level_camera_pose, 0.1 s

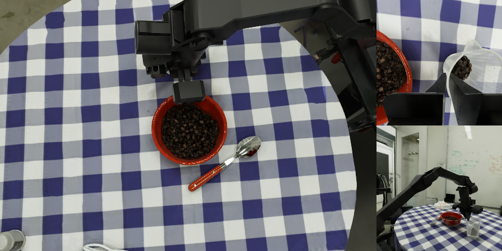R -25 824 328, -20 98 8, -15 -11 98, 2. Camera 903, 0 97 23, 100 0 0
R494706332480598508485489598002

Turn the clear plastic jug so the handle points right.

R495703332480598508480488597000
